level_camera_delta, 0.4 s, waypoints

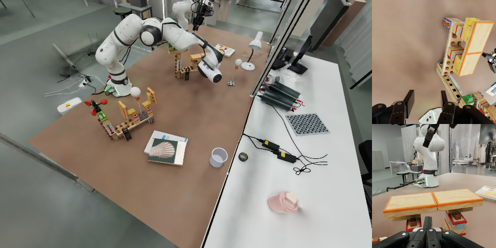R 179 680 1175, -19 20 96, 98 0 19, 0. L 113 538 1439, -27 83 -49, 45 -34 -83, 45. Camera 860, 5 80 60, 100 -6 0

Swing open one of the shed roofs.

R501521514507498502499 L501501500500500500501
